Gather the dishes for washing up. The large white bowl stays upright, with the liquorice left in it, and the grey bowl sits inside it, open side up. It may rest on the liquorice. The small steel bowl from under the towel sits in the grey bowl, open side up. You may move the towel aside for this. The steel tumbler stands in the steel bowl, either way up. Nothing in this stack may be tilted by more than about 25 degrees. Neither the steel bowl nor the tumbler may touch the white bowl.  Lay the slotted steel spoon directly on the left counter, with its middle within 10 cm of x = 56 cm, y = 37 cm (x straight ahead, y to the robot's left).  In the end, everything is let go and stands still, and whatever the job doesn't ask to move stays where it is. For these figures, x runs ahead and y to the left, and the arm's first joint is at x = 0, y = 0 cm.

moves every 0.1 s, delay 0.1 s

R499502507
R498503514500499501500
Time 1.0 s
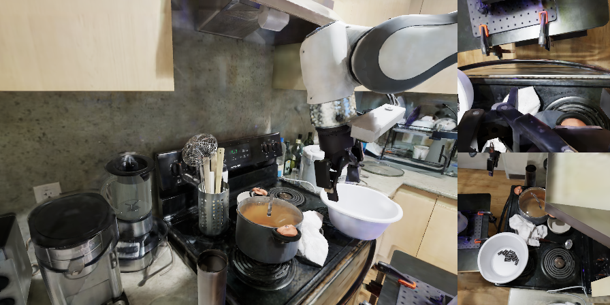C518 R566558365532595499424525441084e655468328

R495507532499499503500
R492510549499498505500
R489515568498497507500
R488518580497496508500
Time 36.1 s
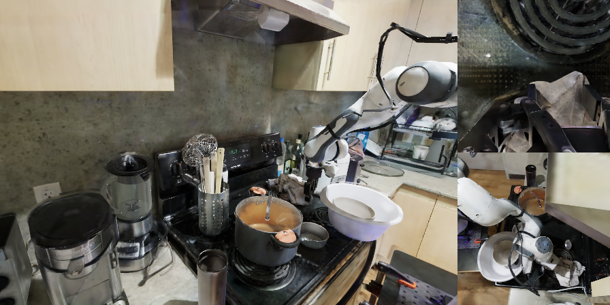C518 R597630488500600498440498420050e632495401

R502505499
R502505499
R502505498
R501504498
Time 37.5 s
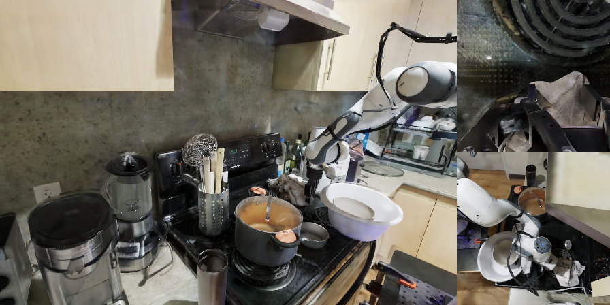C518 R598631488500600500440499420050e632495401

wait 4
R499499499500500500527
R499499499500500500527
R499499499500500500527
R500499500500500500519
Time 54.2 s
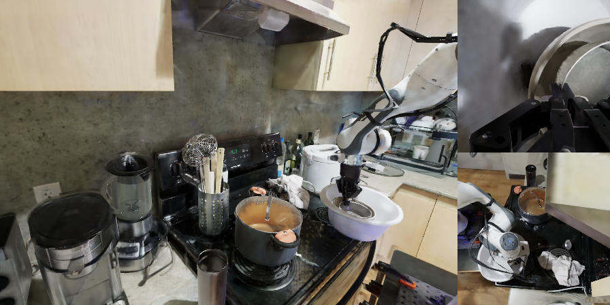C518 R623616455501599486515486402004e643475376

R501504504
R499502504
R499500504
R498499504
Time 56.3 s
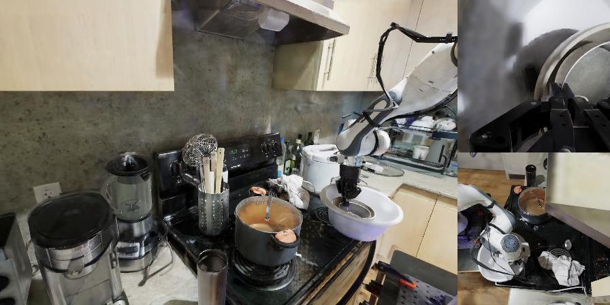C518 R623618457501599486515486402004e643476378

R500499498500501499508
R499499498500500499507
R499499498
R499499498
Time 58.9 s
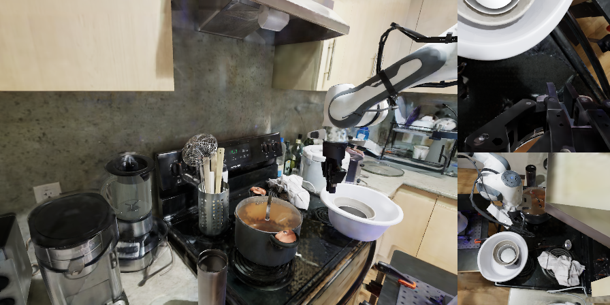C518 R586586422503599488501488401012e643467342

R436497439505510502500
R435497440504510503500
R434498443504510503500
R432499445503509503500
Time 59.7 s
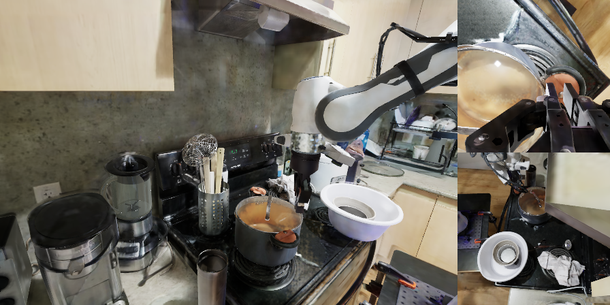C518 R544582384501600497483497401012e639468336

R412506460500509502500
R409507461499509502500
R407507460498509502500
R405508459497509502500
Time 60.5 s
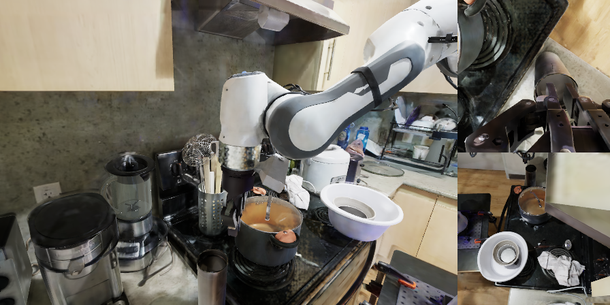C518 R500583360498600502468502405013e614477358

R451522480497505498522
R465518487497504498512
R479511494498502499500
R487504498
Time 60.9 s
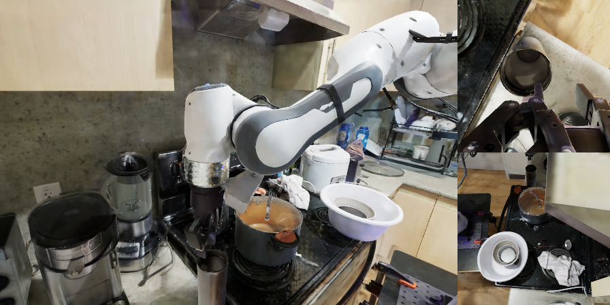C518 R486589353500600501464501407037e601486363

R493500500
R496498499
R497499499
R498500498
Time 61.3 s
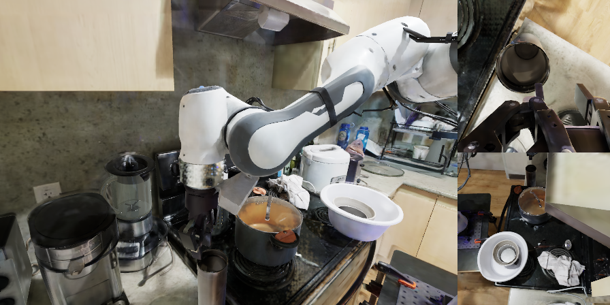C518 R484590353500600501463501407036e599488363

R498500498
R498500499
R498500499
R498500499
R498501499
R498501499
R498501499
R499501499
R499501499
R499501499
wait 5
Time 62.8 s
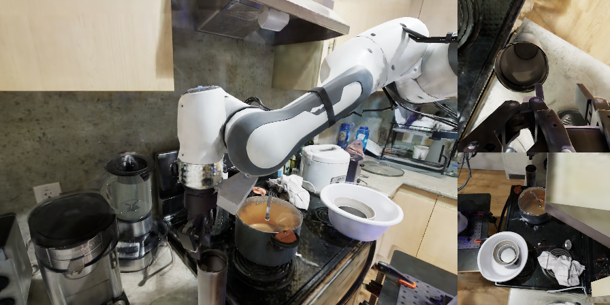C518 R484590353500600500463500407036e598488364

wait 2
R502506500
R504513501
R507526502
R511538503
R510541502
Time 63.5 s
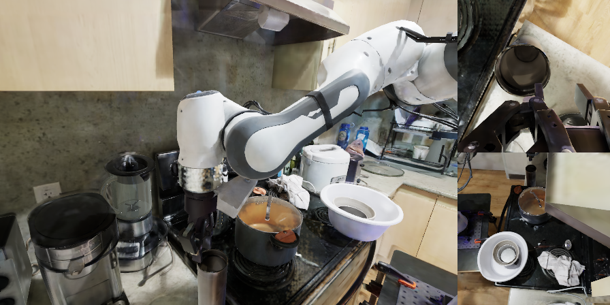C518 R485593353501600500463501407036e597489364

R508540501
R505534500
R503530499
R502524498
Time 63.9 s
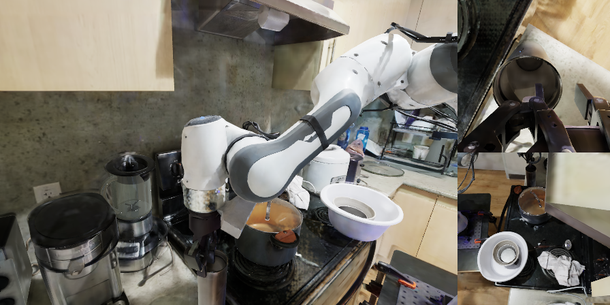C518 R487605354502600500464501407036e595492366

R501521498
R501513498
R501508498
R501503499
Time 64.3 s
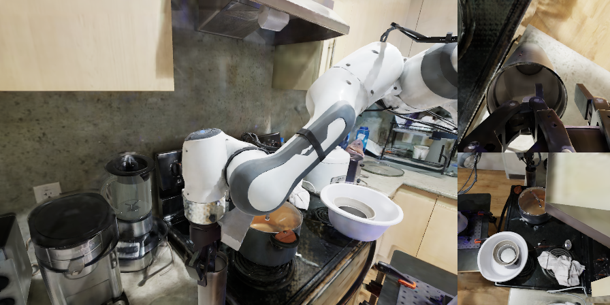C518 R487610354502600500464501407036e593494367

hold
hold
hold
hold
R502501499
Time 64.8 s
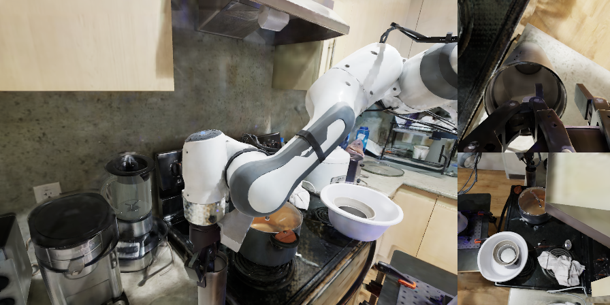C518 R487611354502600500464500407036e593494367

R503500500
R504498501
R503497502
R503496502
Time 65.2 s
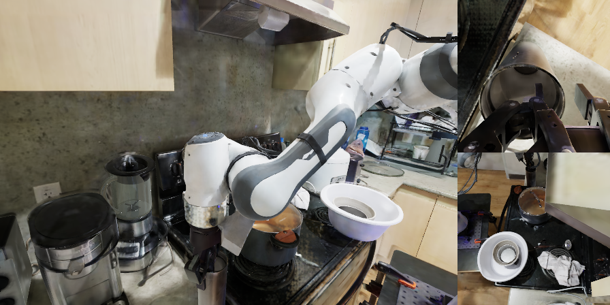C518 R487612353500600500463500407036e593494367

R503496502
R503496502
R503496502
R503496502
R503496502
R503497501
R503498501
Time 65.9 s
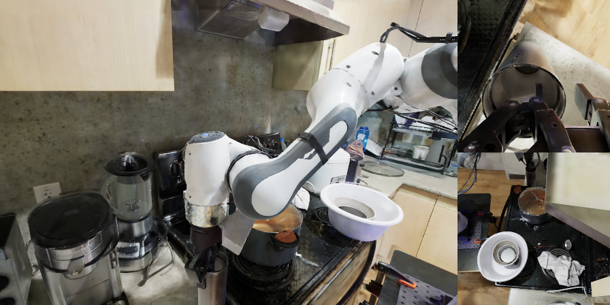C518 R487611353500600500463500407036e594493367

hold
hold
hold
hold
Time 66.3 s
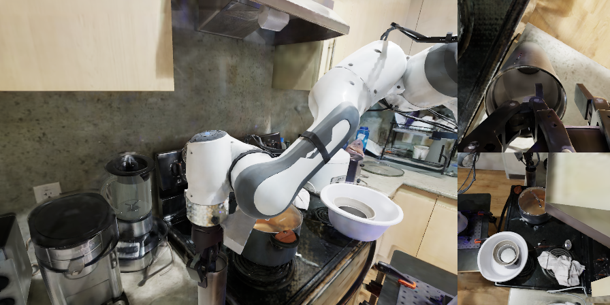C518 R488611354500600501463501407036e594493366

hold
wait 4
R499500498499500500464
R499500498499500500464
R499500498499500500467
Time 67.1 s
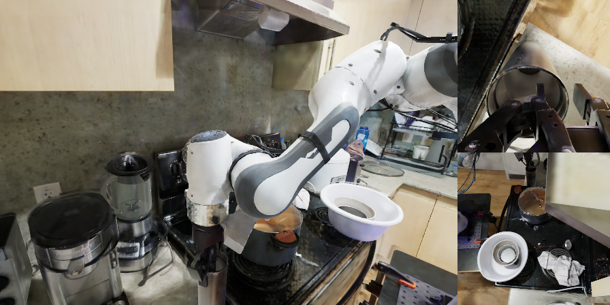C518 R487611354500600501463501407028e594493366

R499500498499500500477
R499500498499500500487
R500501498499500499493
R500501498499500499493
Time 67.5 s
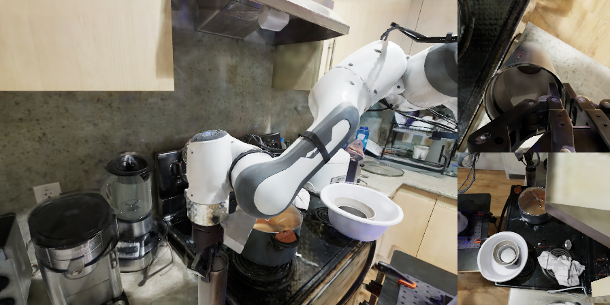C518 R487611354500600501463500407008e594493366

R500501498499500499493
R500501498
R500501498
R500501498
R500501498
R501493498
R502485497
R503466497
R504447498
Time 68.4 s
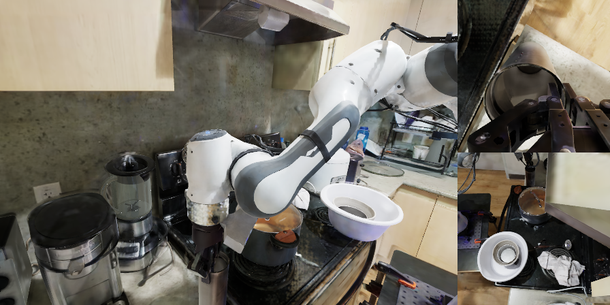C518 R488610352500600499462499407008e595492366

R511424497
R519409496503498501493
R537407492503498501493
R552411490504498501493
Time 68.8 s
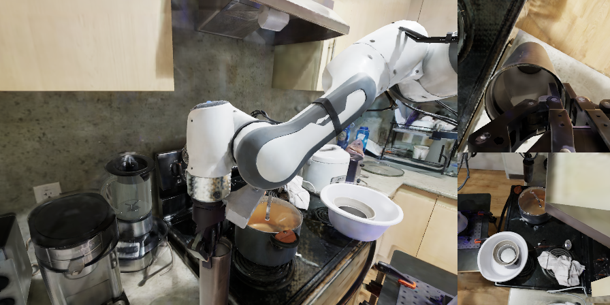C518 R490589348500600496462497408008e604484362

R568422488504499500493
R578431489505499500493
R585438494506499500493
R588441501507499501493
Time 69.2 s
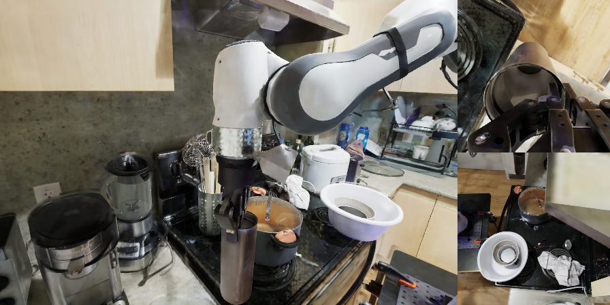C518 R504570342501600494462495407008e620473350

R591446514507500502493
R592449526507500503493
R591457541506500504493
R589463549505500504493
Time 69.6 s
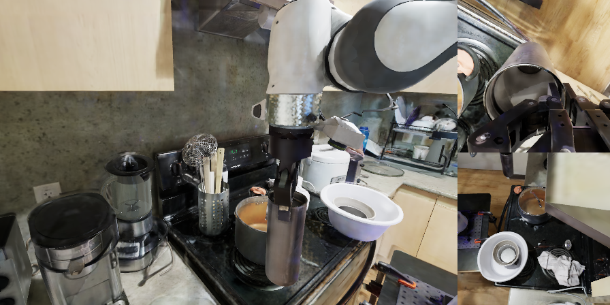C518 R528557343504600497463498407007e642468330

R584472556503500505493
R579479559502499504493
R574485560501499504493
R572488561501498504493
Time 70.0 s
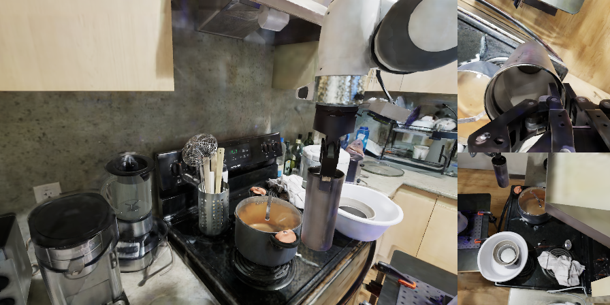C518 R555550362503600498461499408007e662472316

R570490564502498503493
R570491568503498503493
R568493570504498502493
R567494571503498502493
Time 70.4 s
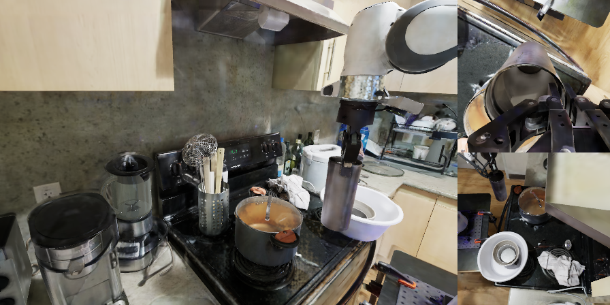C518 R572549379501600497461498408007e669475313

R565496571503498501493
R563497572503498501493
R561498574503498501493
R559499576503498501493
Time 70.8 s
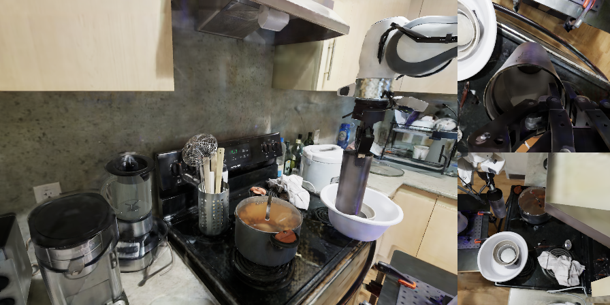C518 R591550399501600497461498408007e671476312

R556501579503498501493
R555501581503498501493
R548509576503498500493
R543516570503498499493
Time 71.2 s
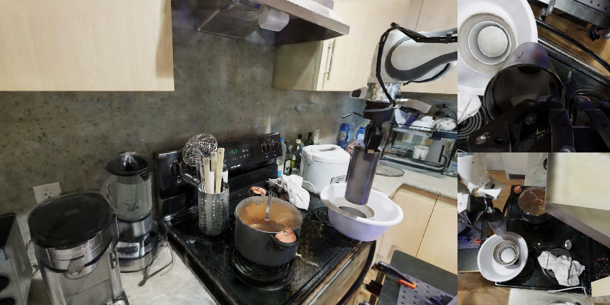C518 R609552418499600497461497408007e669474317

R532528556503498499493
R523536544503498498493
R514530532503497499493
R510524523503497499493
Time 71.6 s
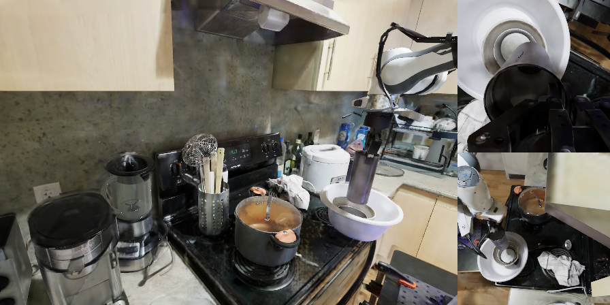C518 R619562432499600497461497408007e665470325

R507511517503497499493
R506501514504498499493
R505496513505498500493
R505494512505498500493
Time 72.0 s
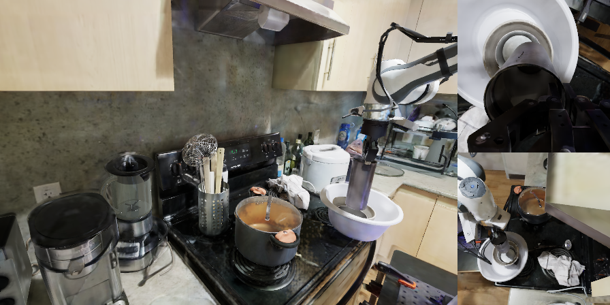C518 R619568434500600496461496408007e662469329

R505494512505498500493
R505494511504498500493
R505494511504498500493
R505494511504498500493
R505494511504498500493
R505494511504498500493
R505494510504499500493
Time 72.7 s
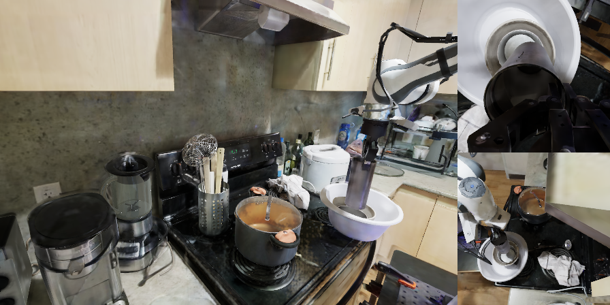C518 R620567435500600498462498407007e663469329

R503495507
R501495504
R500496502
R500496501
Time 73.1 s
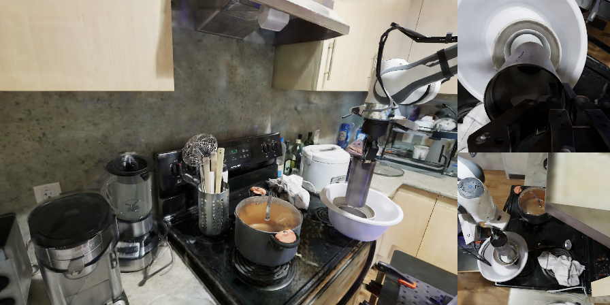C518 R621567436500600499462499407007e663469329

R500496501
R500496501
R500496501
R500496501
R499496501
R499497501
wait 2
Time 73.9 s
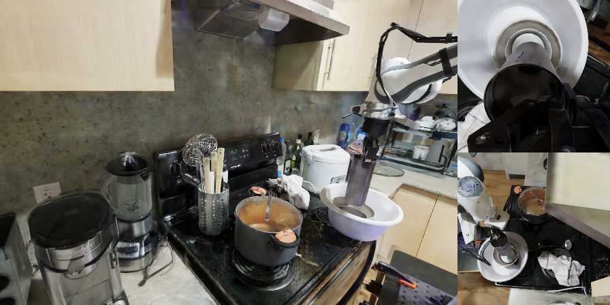C518 R621566437500600500463500407007e663469329

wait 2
R500508500
R501516501
R503530501
R504544501
R503551500
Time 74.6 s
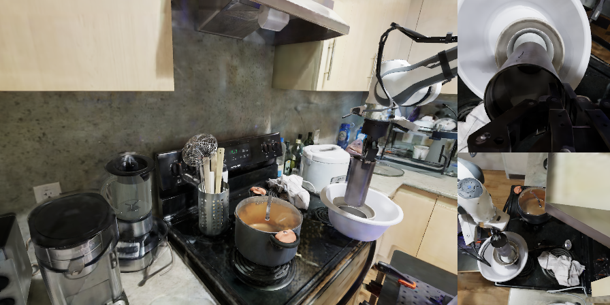C518 R621570437499600501462501407007e662469330

R502552499
R501545499
R501538499
R501530499
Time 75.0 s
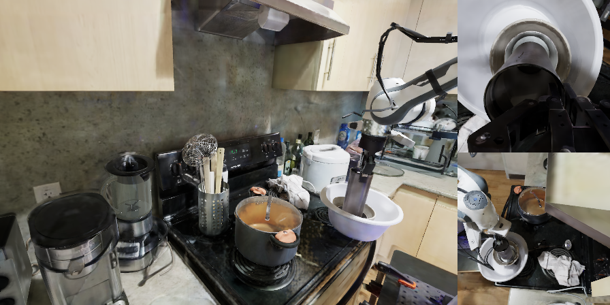C518 R622583438500600501463500407007e660468335

R500525498
R500518498
R500512498
R500508498
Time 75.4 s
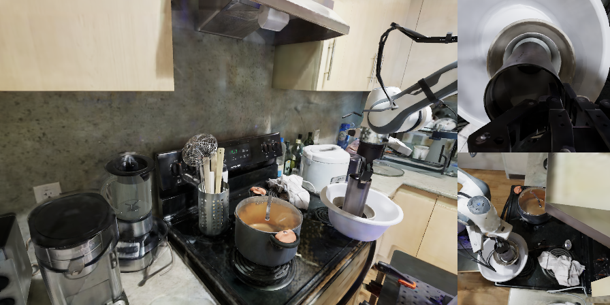C518 R622587438500600501463500407007e658468338

R500506497
R500506497
R500506497
R500506497
R500506497
R500506497
R500506497
R499504498
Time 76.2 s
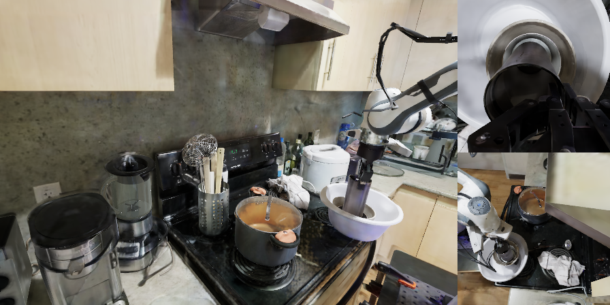C518 R622588438500600500463500407007e658468338

R499502499
hold
hold
R499501500500500500531
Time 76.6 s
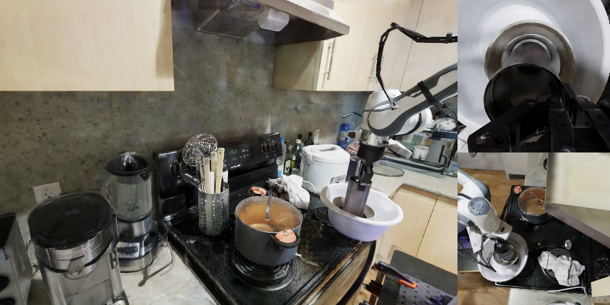C518 R622589437500600500463500407007e658468338

R499501500500500500531
R499501500500500500530
R500501499499500500520
R500501498499500500511
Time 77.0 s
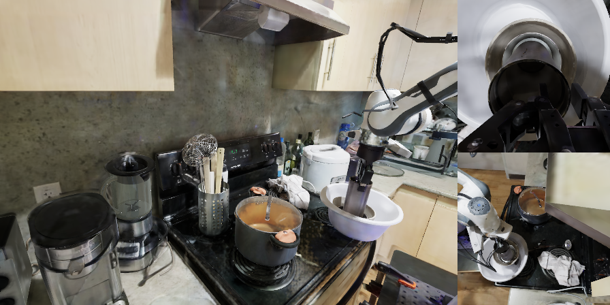C518 R622589438500600501463501407032e658468338

R500501498
R500501498
R500501498
R500501498
R501501498
R501501498
R501501498
R500501498
R500494498
R500487498
R500471498
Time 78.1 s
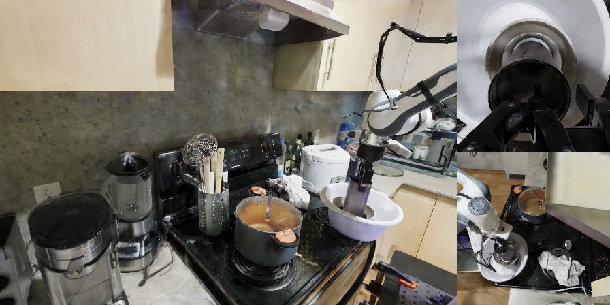C518 R622589438500600501463501407039e659468338

R500455499
R495447502
R489446504
R474459510500503499500
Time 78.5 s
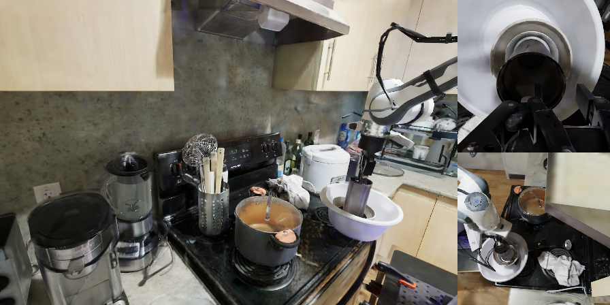C518 R622579438499600500463500407039e660468335

R460473517499506499500
R443487526499509499500
R432497535498511499500
R427511544497512498500
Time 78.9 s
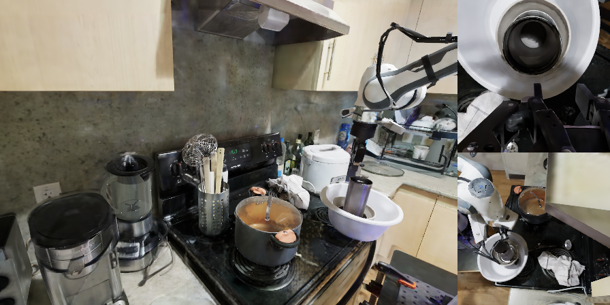C518 R609570443498600503460502409039e657468339

R426522552497513498500
R432537557497513499500
R437548560498514499500
R442556559498514499500
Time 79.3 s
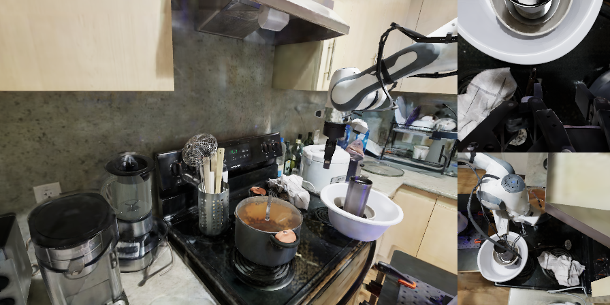C518 R592575454500600501452501412039e645468354

R445560557499513500500
R450565549499513500500
R454569542499513500500
R464564531499512501495
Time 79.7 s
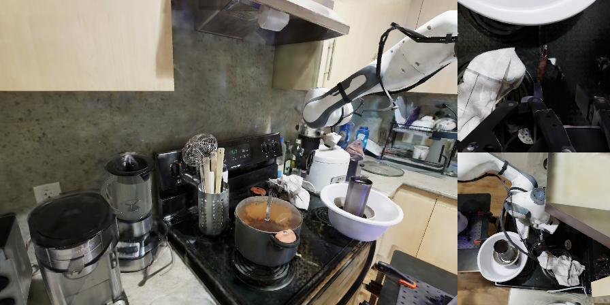C518 R578593468501600501443501418039e630475372

R471558522499510501495
R479541515500508501495
R484527511500507501500
R487513507500506502500
